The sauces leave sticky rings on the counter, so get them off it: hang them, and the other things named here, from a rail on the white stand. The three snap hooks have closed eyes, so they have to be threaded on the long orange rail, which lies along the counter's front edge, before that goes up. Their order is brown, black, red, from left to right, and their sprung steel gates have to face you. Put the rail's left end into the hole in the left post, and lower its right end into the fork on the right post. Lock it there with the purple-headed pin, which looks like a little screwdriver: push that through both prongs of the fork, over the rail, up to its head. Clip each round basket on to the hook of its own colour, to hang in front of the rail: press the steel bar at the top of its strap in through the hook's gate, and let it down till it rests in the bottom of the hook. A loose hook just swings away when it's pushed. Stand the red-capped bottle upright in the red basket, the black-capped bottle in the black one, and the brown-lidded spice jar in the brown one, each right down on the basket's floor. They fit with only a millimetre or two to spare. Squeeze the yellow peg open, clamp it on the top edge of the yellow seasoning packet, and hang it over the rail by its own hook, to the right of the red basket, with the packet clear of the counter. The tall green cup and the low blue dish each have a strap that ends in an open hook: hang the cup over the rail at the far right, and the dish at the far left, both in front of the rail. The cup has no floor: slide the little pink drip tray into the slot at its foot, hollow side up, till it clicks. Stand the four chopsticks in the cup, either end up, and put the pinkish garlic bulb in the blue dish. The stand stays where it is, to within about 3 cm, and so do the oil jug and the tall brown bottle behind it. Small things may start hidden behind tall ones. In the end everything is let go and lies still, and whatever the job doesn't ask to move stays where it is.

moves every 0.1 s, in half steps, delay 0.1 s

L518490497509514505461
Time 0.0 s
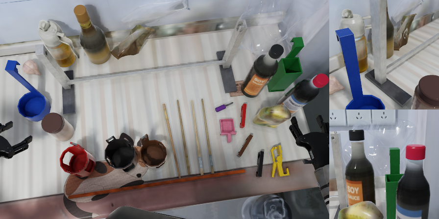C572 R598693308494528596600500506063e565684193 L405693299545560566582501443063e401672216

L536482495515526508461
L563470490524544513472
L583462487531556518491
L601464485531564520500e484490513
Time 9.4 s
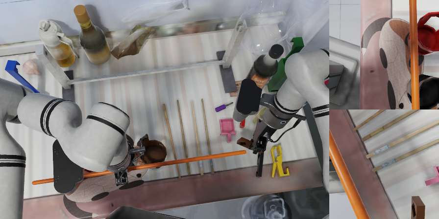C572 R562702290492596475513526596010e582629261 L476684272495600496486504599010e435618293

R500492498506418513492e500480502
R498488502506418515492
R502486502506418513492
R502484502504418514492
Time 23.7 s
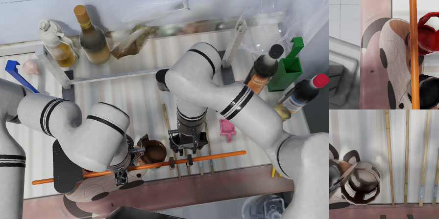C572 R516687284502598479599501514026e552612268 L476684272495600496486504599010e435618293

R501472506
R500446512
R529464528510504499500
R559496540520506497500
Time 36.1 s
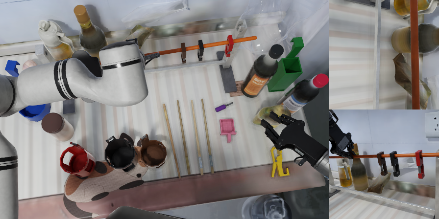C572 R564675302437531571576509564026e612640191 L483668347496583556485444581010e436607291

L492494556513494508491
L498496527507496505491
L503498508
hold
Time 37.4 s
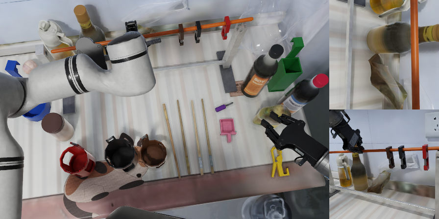C572 R564675303437531571576509564026e612640191 L482667354493579561485439578010e437609292

L490500498500502498491
L491502497
L490502498
L491502497
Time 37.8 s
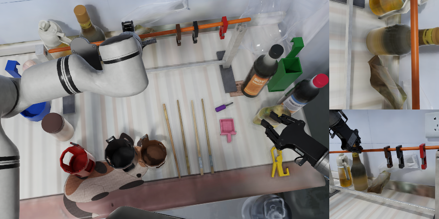C572 R564675303437531571576509564026e612640191 L480668354494579561485439578010e435609292

L491502497
L491502497
L491502497
L490502498
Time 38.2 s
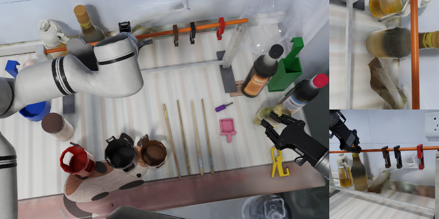C572 R564675303437531571576509564026e612640191 L479668354494579561485439578010e433609292

L488502498
L488502498
L490502498
L488502498
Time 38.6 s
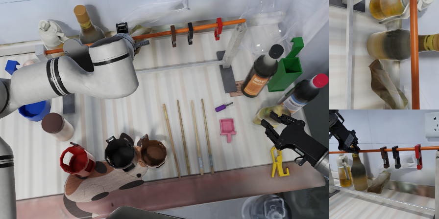C572 R564675303437531571576509564026e612640191 L477668353494579561485439578009e431609291

L492500499
L492500499
L491500497
L492502499
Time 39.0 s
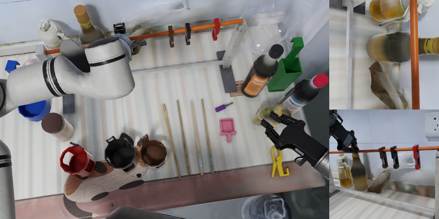C572 R564675303437531571576509564026e612640191 L475668353494579561485439578010e430609291

L494502499
L494502499
L494500501
L494500501
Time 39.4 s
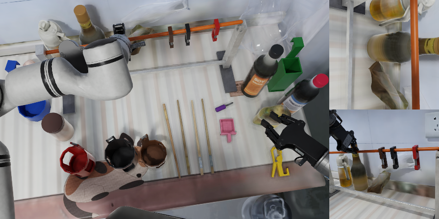C572 R564675303437531571576509564026e612640191 L475668353495579561485439578010e429609291

L494500501
L496500501
L496500499
L496500499
L496500499
L496500499
L496500499
L496500499
L496500499
L496500499
L496502499
L496502499
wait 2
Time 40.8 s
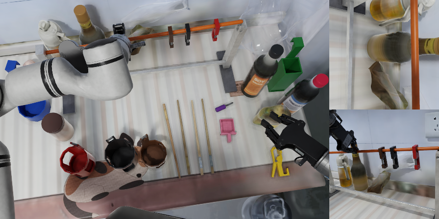C572 R564675303437531571576509564026e612640191 L475668353495579561485439578010e430609291

hold
L498504502501500504491
L500508502
L502510502499500504491
L500506502
L500508502499502504491
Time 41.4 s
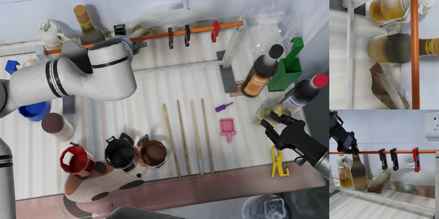C572 R564675303437531571576509564026e612640191 L475669353493579560486439578009e431610292

L502512502499502506491
L502512502501502506491
L500508502501502504491
hold
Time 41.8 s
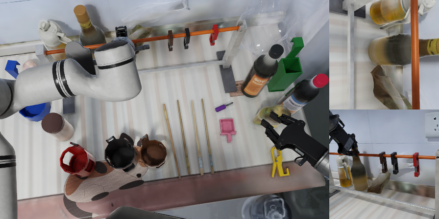C572 R564675303437531571576509564026e612640191 L475671353491579560489439578009e432610292

hold
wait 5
R498504512490508500500
R496506525480514499500
R483506537473524494500
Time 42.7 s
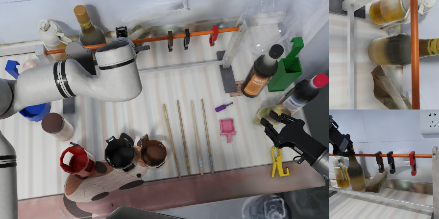C572 R564676305440535572580515559026e613632195 L475672353490579560489439579010e432610292

R474508544468534491500
R466502544472538486500
R469492549475542482500
R466480554477548479500e393310676
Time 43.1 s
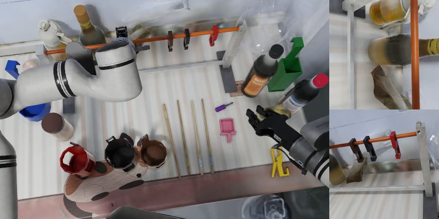C572 R555681310457554572590524536026e613609211 L475672353490579560489439579010e432610292

R469480561471564480500e374352673
R484500553460580478500e354384674
R488528530447588474500e328406676
R485556496442594474500e312436676
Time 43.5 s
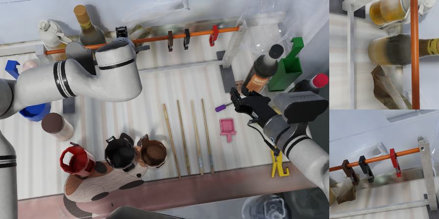C572 R547674324473557577595529511026e600594234 L475672353490579560489439579010e432610292

R479570467440598477500e299466668
R471590440449600483500e293508659
R458594425464594491500e302548635
R448606439483574496500e331592600
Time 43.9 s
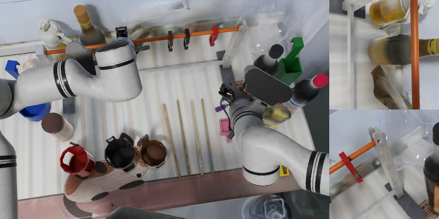C572 R543686321520576561582522446026e574596257 L475672353490579560489439579010e432610292

R463608471498564498500
R463612483500556502500
R460612488501548504500e403628517
R468586491500534502500e436610504
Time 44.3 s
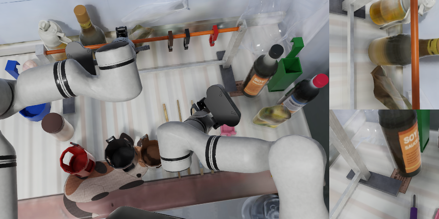C572 R536706319542577549550525417026e548614268 L475672353490579560489439579010e432610292

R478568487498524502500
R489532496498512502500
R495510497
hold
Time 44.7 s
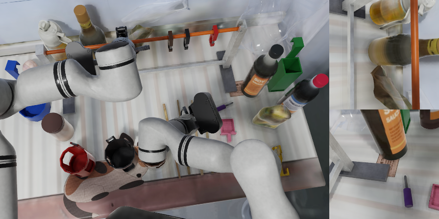C572 R534715317546578543541524412026e540627268 L475672353490579560489439579010e432610292

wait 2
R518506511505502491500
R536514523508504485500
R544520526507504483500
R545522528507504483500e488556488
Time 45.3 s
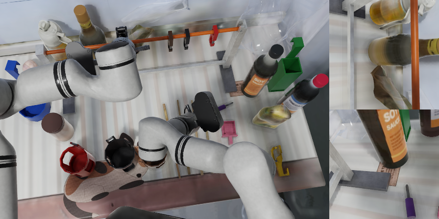C572 R540717321553572545540525412026e539631267 L475672353490579560489439579010e432610292

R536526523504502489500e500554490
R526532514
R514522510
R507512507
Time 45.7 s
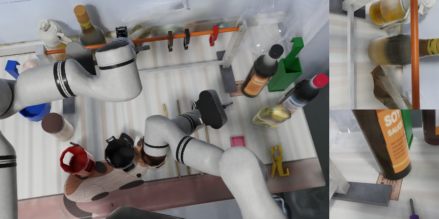C572 R546721325557569545540524412026e538638265 L475672353490579560489439579010e432610292

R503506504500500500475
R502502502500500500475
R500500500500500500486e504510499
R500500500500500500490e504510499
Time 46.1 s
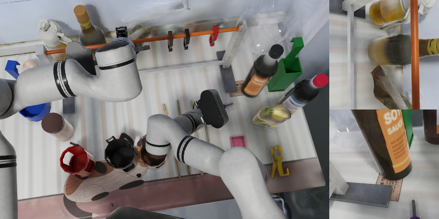C572 R546722325557569545540524412011e539639265 L475672353490579560489439579010e432610292

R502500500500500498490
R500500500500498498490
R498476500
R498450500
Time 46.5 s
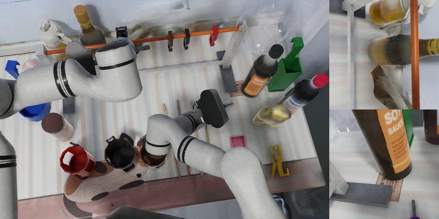C572 R546721325557569545541523412011e541636266 L475672353490579560489439579010e432610292

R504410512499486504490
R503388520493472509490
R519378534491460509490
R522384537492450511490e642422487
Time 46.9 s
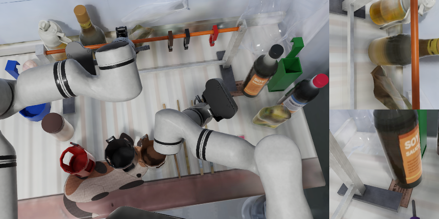C572 R545702327543574551558520421011e556624267 L475672353490579560489439579010e432610292

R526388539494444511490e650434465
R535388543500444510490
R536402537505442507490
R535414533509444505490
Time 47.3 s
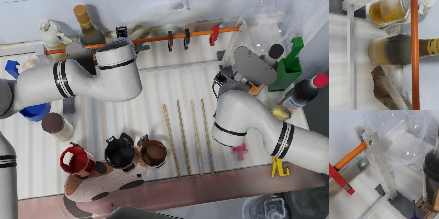C572 R548679336509578562588522459011e585611257 L475672353490579560489439579010e432610292

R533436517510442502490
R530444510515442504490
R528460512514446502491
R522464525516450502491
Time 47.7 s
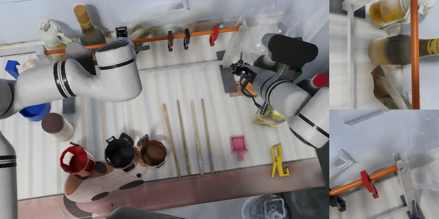C572 R552669339480571567597522505011e600609245 L475672353490579560489439579010e432610292

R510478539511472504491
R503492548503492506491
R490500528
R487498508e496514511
